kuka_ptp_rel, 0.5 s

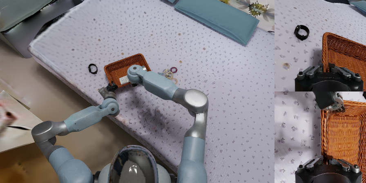R joints 29 79 -72 67 8 -31 -55, 635 52 78, 32 11 -94, 86 39 34, 10. L joints 3 -46 49 -102 -106 -20 -64, 630 190 78, 81 12 -57, 40 -83 38, 15. Camera 20 -14 1297, 41 2 -91, 4 -100 0

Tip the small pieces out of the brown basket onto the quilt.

R: PTP_REL {A1 -1.11, A2 0.23, A3 -0.37, A4 -0.65, A5 -0.17, A6 0.29, A7 1.08}
R: GRIP(0.0)
L: PTP_REL {A1 1.04, A2 -0.40, A3 0.29, A4 1.30, A5 0.55, A6 -0.53, A7 1.33}
L: GRIP(0.3)
